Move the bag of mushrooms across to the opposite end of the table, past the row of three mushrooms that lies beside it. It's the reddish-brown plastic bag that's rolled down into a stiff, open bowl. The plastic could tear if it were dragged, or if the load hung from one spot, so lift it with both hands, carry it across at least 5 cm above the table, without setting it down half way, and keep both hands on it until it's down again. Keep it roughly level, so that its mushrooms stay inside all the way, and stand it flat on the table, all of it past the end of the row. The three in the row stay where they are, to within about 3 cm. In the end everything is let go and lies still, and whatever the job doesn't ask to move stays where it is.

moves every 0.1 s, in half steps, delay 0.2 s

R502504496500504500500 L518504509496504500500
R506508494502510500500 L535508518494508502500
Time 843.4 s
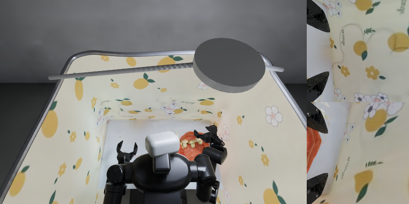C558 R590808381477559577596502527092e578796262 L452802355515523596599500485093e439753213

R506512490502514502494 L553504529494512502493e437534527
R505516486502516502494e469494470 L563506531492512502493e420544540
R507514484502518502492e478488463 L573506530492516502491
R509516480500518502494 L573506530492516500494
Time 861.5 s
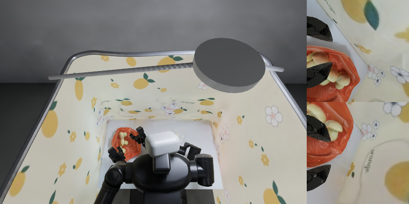C558 R453836386450559563582510556056e567793319 L416829343454566560575493566051e417764227

R506468504 L504480496
R504486506e506494510 L502494500
R506498506
R504498506
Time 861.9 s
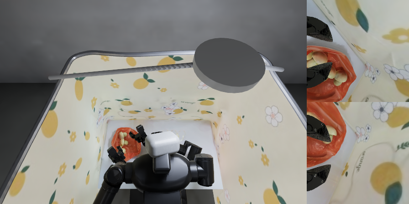C558 R453827385449558564582510556056e568792321 L417823342454565560575492565051e416761225

R502498506
R502498504
R502498504
R502498504
hold
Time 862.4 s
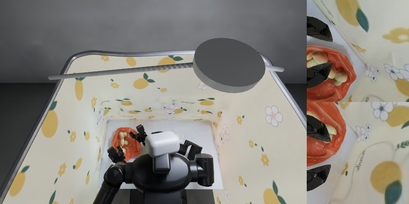C558 R454827385450558564582510556056e568792322 L417823342454566560575492565051e416761225

hold
hold
hold
hold
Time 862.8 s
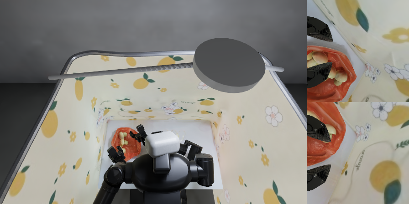C558 R454827386450558564582510556056e568791322 L417823342454566560575492565051e416761226

hold
hold
hold
hold
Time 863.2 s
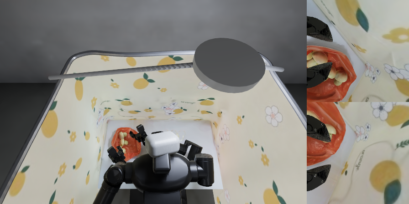C558 R454827386450558564582510556056e568791322 L417823342454566560575492565051e416761226

hold
hold
hold
hold
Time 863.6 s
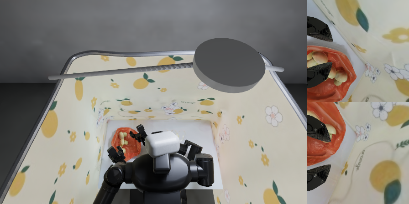C558 R454827386450558564582510556056e568791322 L417823342454566560575492565051e416761226

hold
hold
hold
hold
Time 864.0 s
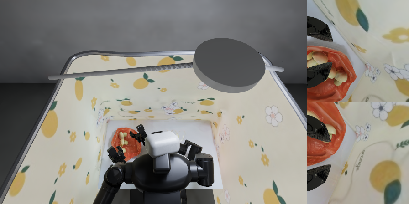C558 R454827386450558564582510556056e568791322 L417823342454566560575492565051e416761226

done
